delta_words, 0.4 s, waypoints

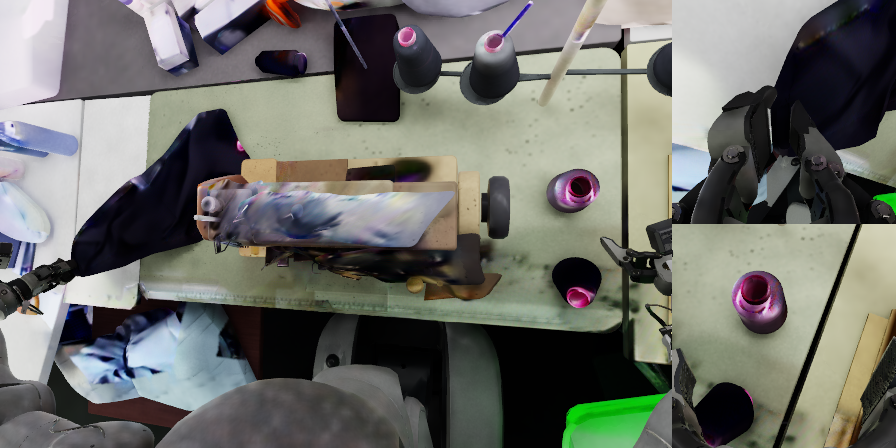R 256 752 38, -28 58 77, 94 0 34, 121. L -956 820 -45, 15 89 43, 76 -38 52, 9. Camera 947, -30 95 6, 95 30 0

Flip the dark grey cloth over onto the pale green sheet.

L left 6 down 9 near 2 cw 2 tipleft 4 close 9
